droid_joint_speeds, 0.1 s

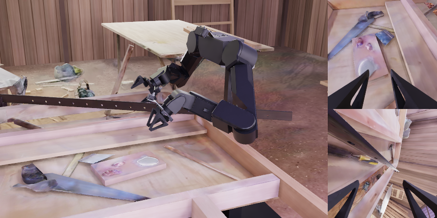R joints -3 44 22 -135 19 39 57, 356 -221 143, 88 4 -48, 48 1 88, 99. L joints 28 -47 -45 124 37 47 -65, 434 233 151, 72 -7 -69, -12 -99 -3, 49. Camera 911 1683 785, -33 -88 -34, -94 35 0

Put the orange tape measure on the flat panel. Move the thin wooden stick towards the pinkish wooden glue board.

[-0.27, 0.09, -0.04, -0.03, -1.65, 0.49, 0.94, 0.01, -0.20, -0.81, 0.15, 0.07, 0.97, -1.16, 0.25, 0.55]
